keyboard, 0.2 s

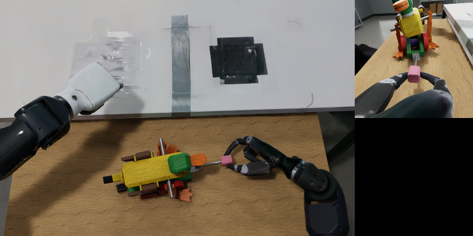R 126 911 304, -90 39 -21, -19 8 98, 21, tips 0 104 169, 1 144 186, -13 98 116, -31 103 119, -51 105 116. L -160 788 416, 18 96 19, 73 -26 63, 34, tips 37 89 175, 37 141 185, 37 94 119, 53 96 115, 70 102 112. Camera 905, 0 91 42, 100 0 0

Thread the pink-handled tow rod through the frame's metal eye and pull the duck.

R> d5 f1 s1 e1 x21 L> z5
